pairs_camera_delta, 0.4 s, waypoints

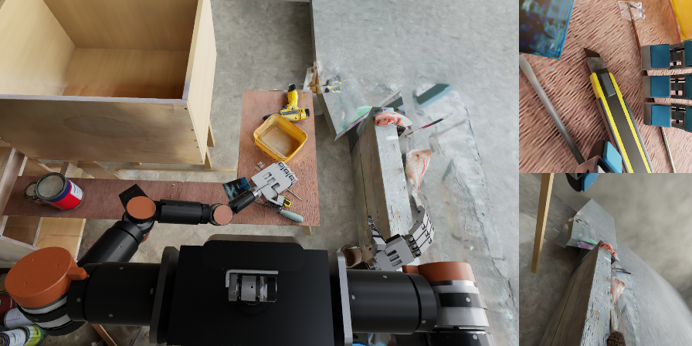R 464 178 1086, 0 -46 89, -100 -3 -1, 142, tips -102 -34 149, -164 -200 127, -135 -219 125, -105 -237 123. L 74 91 1170, -14 39 91, 36 -84 41, 40, tips -101 64 137, -101 118 136, -73 132 134, -44 142 127. Camera 1111, 2 -43 -90

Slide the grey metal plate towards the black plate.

R: index index_x=+0 index_y=+0 index_z=+0 | L: position x=+1 y=-11 z=-23 rotation rx=-0.1 ry=+0.1 rz=+0.0 grip=+3
